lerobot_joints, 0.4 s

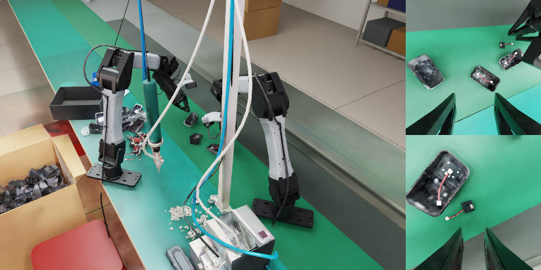R joints 41 119 92 -59 4 -66, 316 -48 65, 9 0 -100, 95 30 9, 27. L joints -11 106 81 -54 34 37, 358 145 132, 6 -58 -81, -79 -52 32, 48. Camera -738 -247 882, 76 22 -61, 28 -96 0
{"right_j1.pos": 41.1, "right_j2.pos": 119.3, "right_j3.pos": 92.4, "right_j4.pos": -59.3, "right_j5.pos": 3.7, "right_j6.pos": -66.1, "right_grip.pos": 28, "left_j1.pos": -10.9, "left_j2.pos": 105.7, "left_j3.pos": 81.4, "left_j4.pos": -53.9, "left_j5.pos": 34.1, "left_j6.pos": 36.9, "left_grip.pos": 49}

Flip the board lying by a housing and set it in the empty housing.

{"right_j1.pos": 40.8, "right_j2.pos": 122.8, "right_j3.pos": 93.9, "right_j4.pos": -60.0, "right_j5.pos": 0.9, "right_j6.pos": -78.1, "right_grip.pos": 27, "left_j1.pos": -8.3, "left_j2.pos": 102.9, "left_j3.pos": 79.2, "left_j4.pos": -50.4, "left_j5.pos": 43.9, "left_j6.pos": 47.0, "left_grip.pos": 49}
